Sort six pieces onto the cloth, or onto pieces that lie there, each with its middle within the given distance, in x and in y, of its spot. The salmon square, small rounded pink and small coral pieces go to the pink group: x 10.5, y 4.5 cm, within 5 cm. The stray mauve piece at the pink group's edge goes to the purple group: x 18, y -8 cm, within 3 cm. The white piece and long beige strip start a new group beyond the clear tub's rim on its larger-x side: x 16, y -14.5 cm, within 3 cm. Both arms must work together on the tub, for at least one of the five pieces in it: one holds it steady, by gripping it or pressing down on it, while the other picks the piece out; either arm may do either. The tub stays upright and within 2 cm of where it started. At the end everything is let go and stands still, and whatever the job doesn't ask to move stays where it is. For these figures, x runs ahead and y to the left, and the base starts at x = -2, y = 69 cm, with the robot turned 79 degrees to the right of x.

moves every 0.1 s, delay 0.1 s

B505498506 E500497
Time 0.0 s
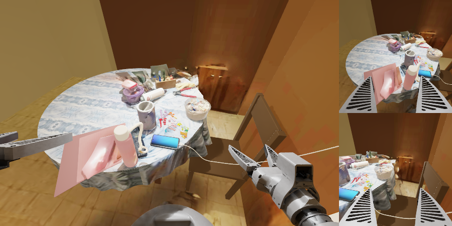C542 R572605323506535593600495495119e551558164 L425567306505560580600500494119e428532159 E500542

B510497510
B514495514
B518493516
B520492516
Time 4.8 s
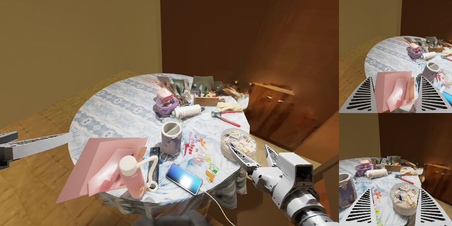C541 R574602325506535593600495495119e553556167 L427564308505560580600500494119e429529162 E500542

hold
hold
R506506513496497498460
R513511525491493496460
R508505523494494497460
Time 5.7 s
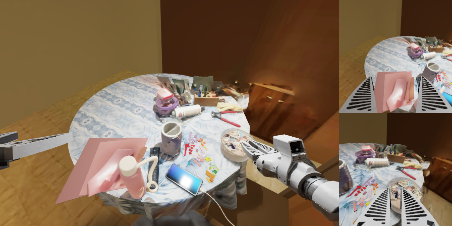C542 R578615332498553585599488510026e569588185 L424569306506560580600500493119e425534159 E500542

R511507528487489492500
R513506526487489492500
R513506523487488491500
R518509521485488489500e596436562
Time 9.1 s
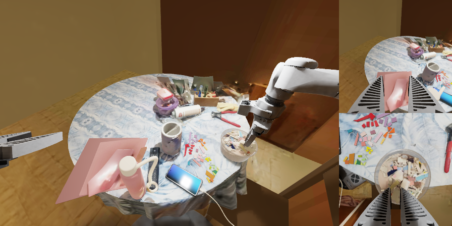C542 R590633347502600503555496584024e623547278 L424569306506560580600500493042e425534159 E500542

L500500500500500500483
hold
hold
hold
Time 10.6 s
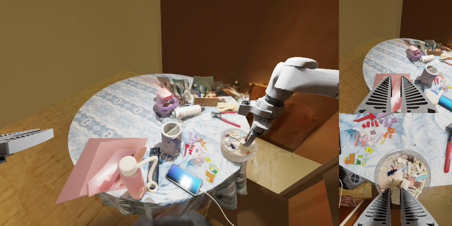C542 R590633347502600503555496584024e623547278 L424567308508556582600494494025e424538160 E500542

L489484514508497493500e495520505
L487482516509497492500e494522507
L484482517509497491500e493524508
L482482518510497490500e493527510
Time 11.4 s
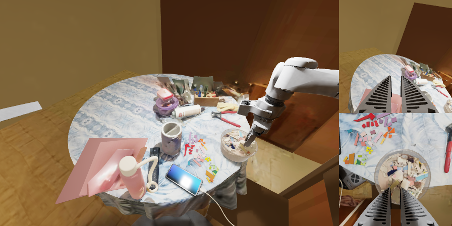C542 R590633347502600503555496584024e623547278 L415557320515534593595468496025e419556167 E500542

L480495526510497486500e492536523
L483498529509498484500e493538526
L486502532508499484500e492538530
L488507536507499484500e493538534
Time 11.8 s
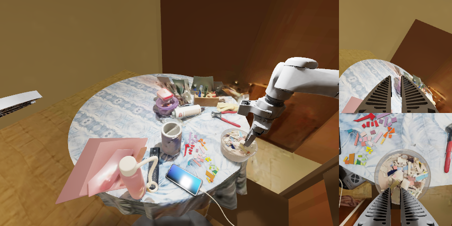C542 R590633347502600503555496584024e623547278 L409557332520518596584446493025e416572178 E500542

L496511540506500484500e495537537
L503514544505502484500e496536540
L511516548504503485500e497535544
L521517552503504486500e499533548
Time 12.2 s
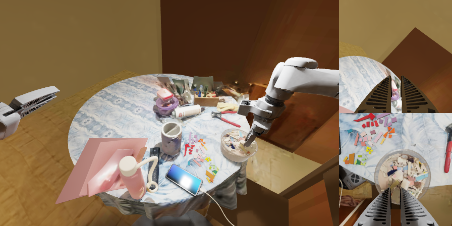C542 R590633347502600503555496584024e623547277 L413564349526507596569429486025e414586194 E500542

L532518554503506487500e501531551
L543517556502508488500e502527553
L554515556501509489500e503524556
L565513555500510492500e504520558
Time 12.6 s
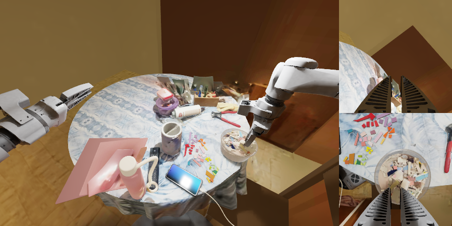C542 R590633347502600503555496584024e623547277 L430571368537501593555419479025e414596211 E500542

L574511552499512494500e506516560
L583508548499513496500e507512561
L592507542499513499500e509508561
L598505535499514502500e511503560
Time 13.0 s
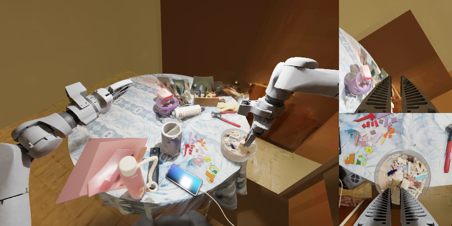C542 R590633347502600503555496584024e623547277 L465578386554500584543415472025e417602234 E500542

L600505527500515504500e512499560
L601505520500515506500e513495558
L602506511501514508500e514492555
L598509504502514511500e515488552
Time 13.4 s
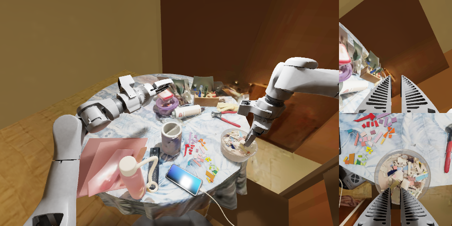C542 R590633347502600503555496584024e623547277 L509582393572505569541417463025e422601256 E500542

L593513497503513513500e515486550
L587516492504513514500e516483547
L579520488505512515500e516481544
L570524486506511517500e516479541
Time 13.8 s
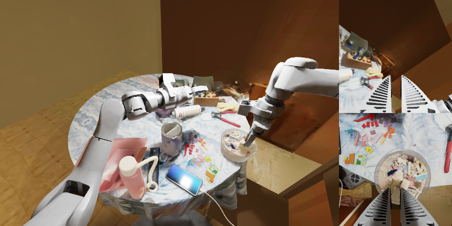C542 R590633347502600503555496584024e623547277 L549590388583517554547426452025e429596275 E500541

L561528485507511518500e516478538
L551531486508510518500e516477535
L542534487509509518500e515478530
L533535489510508517500e514478527
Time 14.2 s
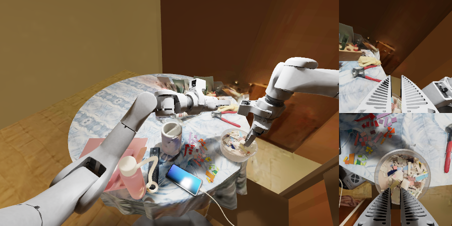C542 R590633347502600503555496584024e623547277 L573605378584534542554444437025e435588289 E500541

L524534493510507517500e513478524
L516534496510506517500e512478522
L509533500510505516500e512479520
L504531503510505515500e511481517
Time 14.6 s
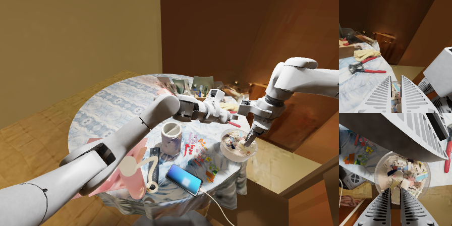C542 R590633347502600503555496584024e623547277 L583623372578550537557468424025e441579299 E500541

L499528507510504514500e510482515
L497524507509503513500e509484512
L495521509509503511500e508486510
L494518509508503510500e506488509
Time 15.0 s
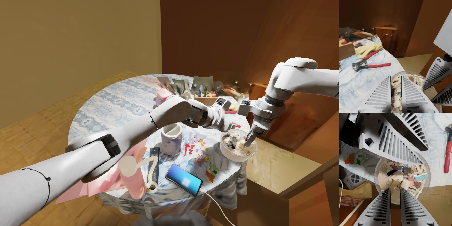C542 R590633347502600503555496584024e623547277 L583634373571559539556486419025e444573304 E500541

L494514509507502508500e505490507
L494510509506501507500e504492505
L495507508505501505500e503494504
L497503506503500503500e501496502
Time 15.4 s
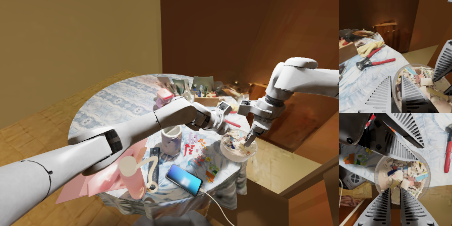C542 R590633347502600503555496584024e623547277 L580640375566563541555498416025e446570306 E500541

L498501504e500499501
L499500503
hold
hold
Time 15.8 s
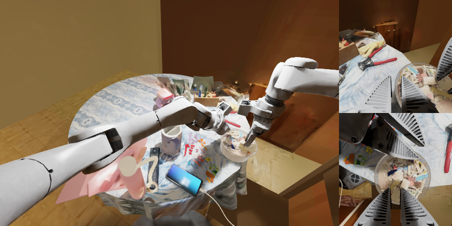C542 R590633347502600503555496584024e623547277 L580641376565563542555500416025e447569307 E500541

hold
R498504499 L500503501
R497507498 L500505502
R496509496 L500506501
R496509496 L501506500
R496508496e501496500 L501505500
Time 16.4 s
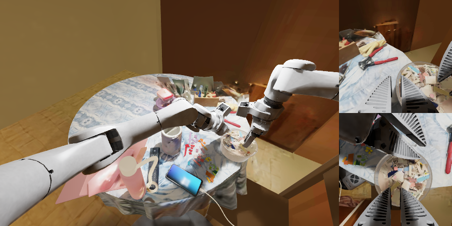C542 R589636346502600504554495584024e623548277 L579643377564563543555501417025e447569307 E500541

R497507496e501494500 L501505500
R499501502 L501504500
R498502502 L501504499
R497504499 L501504500
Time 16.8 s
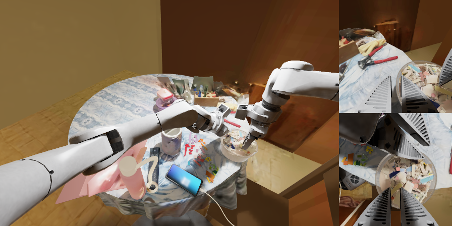C542 R588638346502600504555496584024e623547278 L580644377564563543555501417025e448570306 E500541

R497505498 L501504499
R497504498 L501503500
R498504497500499500500e501497499 L501503499
R498504497e502496499 L501503500
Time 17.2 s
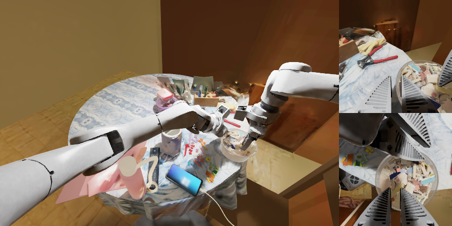C542 R587640344502600503554496584024e623547278 L580645377564563543555501417025e448570306 E500541

R498501501 L501503500
R498501502 L501502500
R498503499 L501502499
R497504498 L501503499
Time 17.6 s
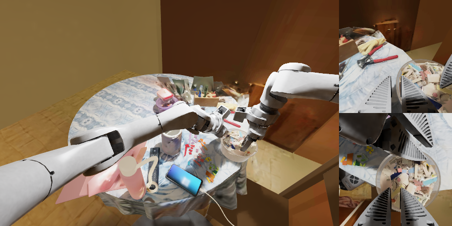C542 R587640345503600504554495584024e623547278 L580646377564563543555501417025e448570306 E500541

R497504498 L501503499
R497504498 L500503500
R497504498 L501502500
R497504498e501495500 L500503500
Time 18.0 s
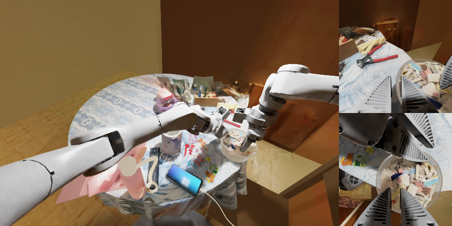C542 R587641345503600504554495584024e623547278 L580647377564563543555501417025e448570306 E500541

R498502498e501494500 L501502499
R500497503
R500498502
hold
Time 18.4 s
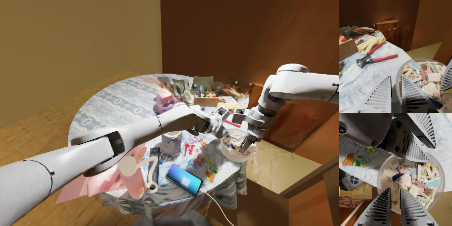C542 R586642344502600504554495584024e623546278 L580647377564563543555501416025e448570306 E500541

hold
R500502499500500501495 L500500500501501500495
R500503499500500501495 L500500500501500500495
R500504499500500500495 L499500500500500500495
R500505498500500500495 L499500501500500500495
